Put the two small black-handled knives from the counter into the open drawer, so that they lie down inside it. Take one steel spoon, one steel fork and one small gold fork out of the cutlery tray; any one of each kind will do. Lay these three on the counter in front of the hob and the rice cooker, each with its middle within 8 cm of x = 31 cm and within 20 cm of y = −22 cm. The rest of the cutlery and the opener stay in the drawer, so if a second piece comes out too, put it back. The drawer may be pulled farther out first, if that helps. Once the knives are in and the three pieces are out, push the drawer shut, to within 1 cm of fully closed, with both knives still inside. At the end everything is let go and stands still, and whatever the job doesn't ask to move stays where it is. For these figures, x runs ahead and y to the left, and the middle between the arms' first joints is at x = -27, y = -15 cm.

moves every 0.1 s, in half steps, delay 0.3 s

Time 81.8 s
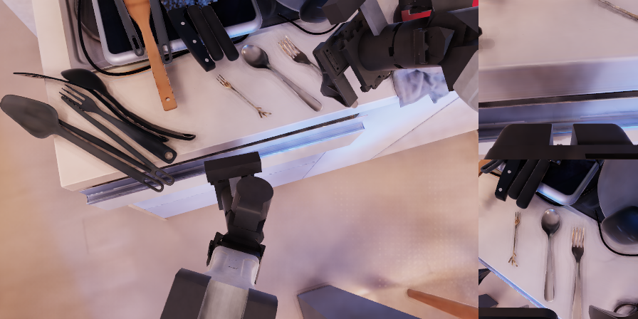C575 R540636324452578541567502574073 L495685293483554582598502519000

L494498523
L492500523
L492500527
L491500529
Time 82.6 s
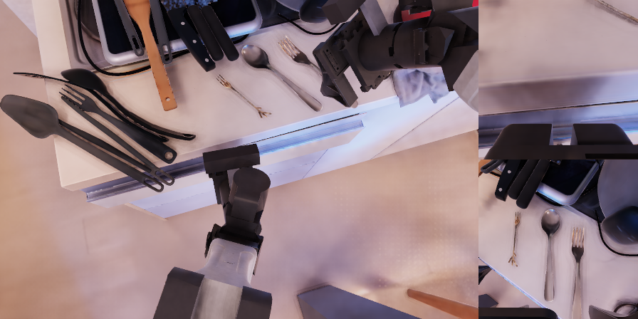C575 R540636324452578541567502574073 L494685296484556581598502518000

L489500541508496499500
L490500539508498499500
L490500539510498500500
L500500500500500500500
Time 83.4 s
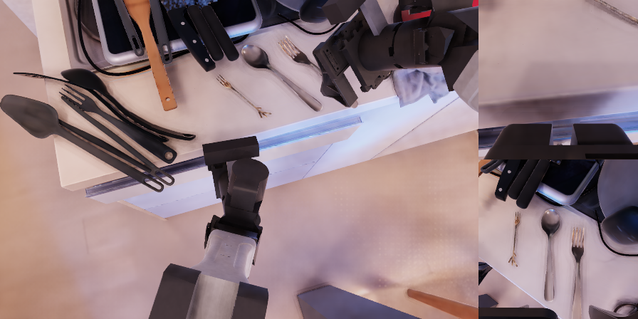C575 R540636324452578541567502574073 L493685298484558580598503517000

L505498481500500500507
L510492465500500500509
L513484459
L517476468506498499520
L517472481509498497512
L514468490511496498520
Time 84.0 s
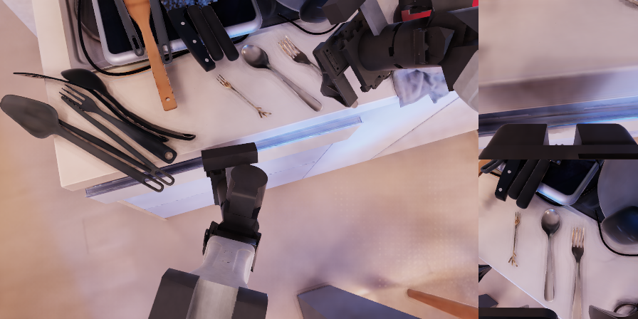C575 R540636324452578541567502574073 L493686293484560578598505517007

L508468491509494497511
L508468491508494499520
L508470489506496499512
L508472485504496499520
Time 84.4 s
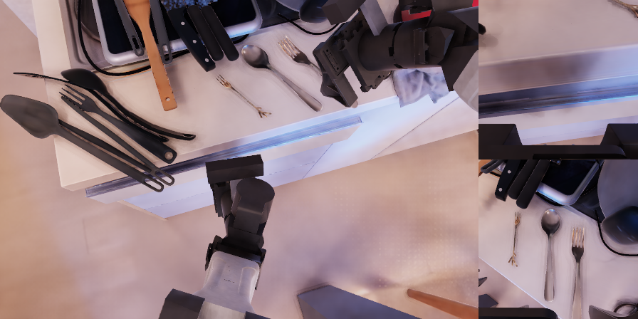C575 R540636324452578541567502574073 L495683288485560578599505516034

L507476483502496498511
L505480481502496500517
L505484481500496500509
L503494482498496502506
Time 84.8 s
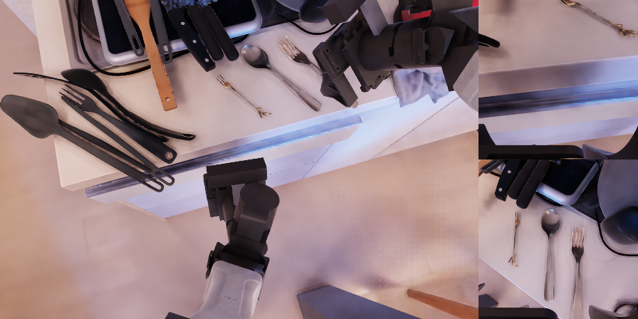C575 R540636324452578541567502574073 L496677287485558580599503516061

L500500488
L497504491
L497506491
L499506494
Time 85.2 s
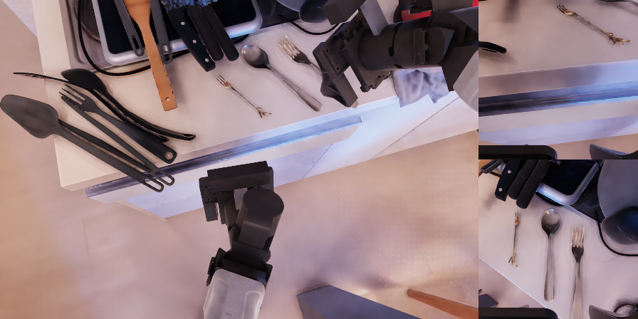C575 R540636324452578541567502574073 L497674285485557581599503516074

L499504494
L501504496
L501504496
hold
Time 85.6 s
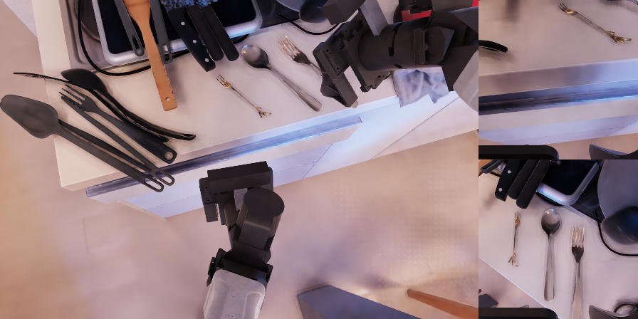C575 R540636324452578541567502574073 L497674285484558580598504517074

hold
hold
hold
hold
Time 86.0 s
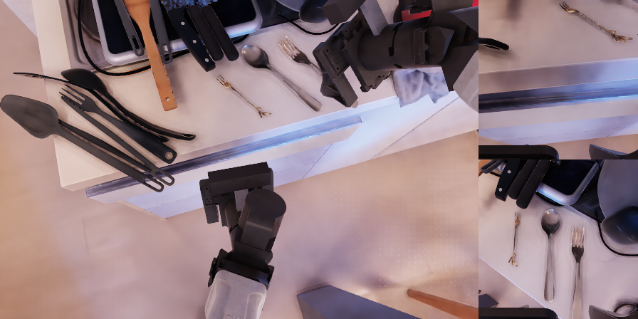C575 R540636324452578541567502574073 L497674284483558580598504518074

hold
hold
hold
hold
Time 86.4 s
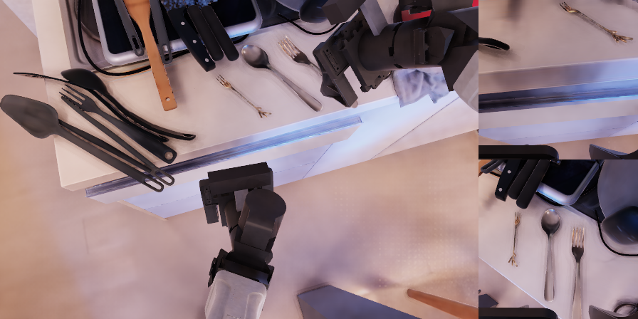C575 R540636324452578541567502574073 L497674284483558580598504518074

hold
hold
hold
hold
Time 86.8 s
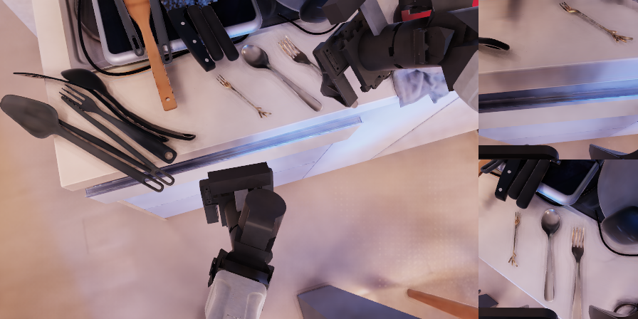C575 R540636324452578541567502574073 L497674284483558580598504518074

done
